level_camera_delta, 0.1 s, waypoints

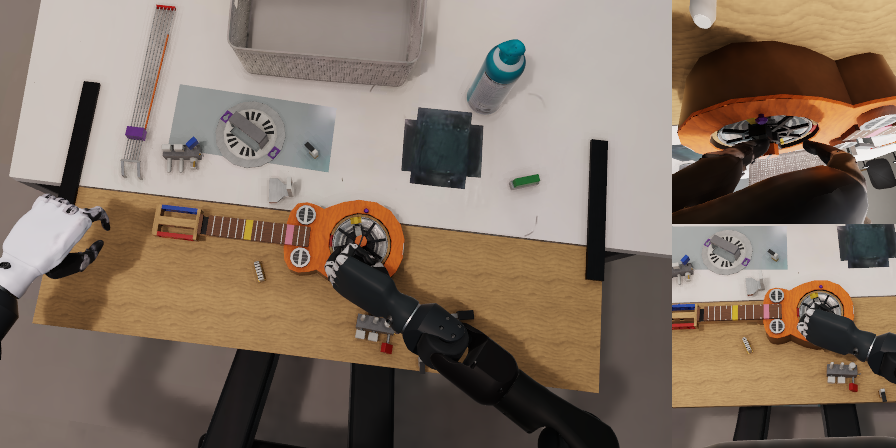R 28 973 155, -8 70 71, -99 -15 3, 31, tips -16 93 168, -16 147 178, -33 104 137, -39 104 115, -53 104 115. L -345 863 158, 52 85 -3, 45 -25 85, 21, tips 42 109 147, 41 159 145, 50 116 106, 63 116 91, 86 113 82. Camera 1038, 0 98 20, 100 0 0

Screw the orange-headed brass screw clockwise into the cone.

R508500506502504498506t500501500i500499500 L501501500500500499501t500500500l500500500
